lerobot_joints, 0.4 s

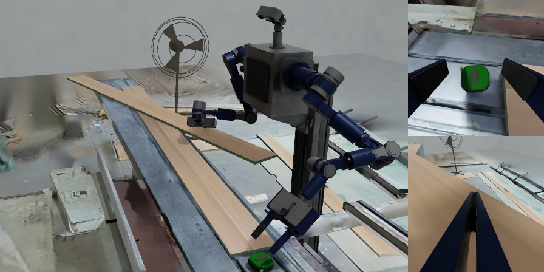R joints -110 102 111 -119 -67 98 87, 106 -597 44, -45 -77 -45, -87 50 0, 0. L joints -43 -54 61 -123 -36 36 -12, 375 651 93, 76 9 -64, 13 -99 0, 86. Camera 950 1673 865, -32 -88 -34, -94 35 0
{"right_j1.pos": -109.8, "right_j2.pos": 101.7, "right_j3.pos": 111.2, "right_j4.pos": -118.8, "right_j5.pos": -67.0, "right_j6.pos": 97.6, "right_j7.pos": 87.0, "right_grip.pos": 0, "left_j1.pos": -42.6, "left_j2.pos": -53.6, "left_j3.pos": 60.7, "left_j4.pos": -123.1, "left_j5.pos": -36.4, "left_j6.pos": 36.1, "left_j7.pos": -12.0, "left_grip.pos": 100}

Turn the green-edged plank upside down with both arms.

{"right_j1.pos": -109.5, "right_j2.pos": 101.8, "right_j3.pos": 111.7, "right_j4.pos": -122.7, "right_j5.pos": -67.4, "right_j6.pos": 98.7, "right_j7.pos": 83.1, "right_grip.pos": 0, "left_j1.pos": -42.6, "left_j2.pos": -53.6, "left_j3.pos": 60.7, "left_j4.pos": -123.1, "left_j5.pos": -36.4, "left_j6.pos": 36.1, "left_j7.pos": -12.0, "left_grip.pos": 100}
